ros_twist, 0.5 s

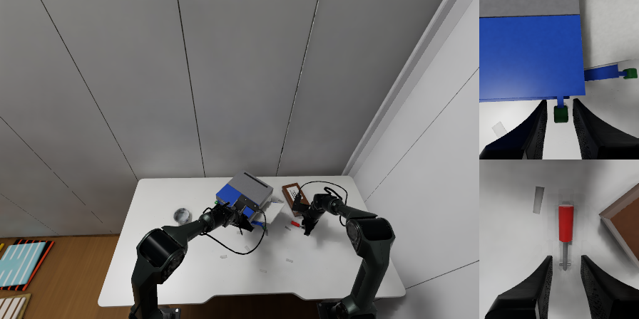R 359 -273 41, 4 8 -100, 91 -42 1, 30. L 355 20 118, 39 -33 -86, -65 -76 0, 26. Camera -84 59 985, 67 -3 -74, -3 -100 2

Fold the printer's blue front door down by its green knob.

right_twist: {linear: {x: 0.000, y: 0.000, z: 0.000}, angular: {x: 0.00, y: 0.00, z: 0.00}}
right_gripper: {position: 0.030}
left_twist: {linear: {x: 0.006, y: 0.055, z: 0.056}, angular: {x: -0.07, y: -0.02, z: -0.02}}
left_gripper: {position: 0.032}
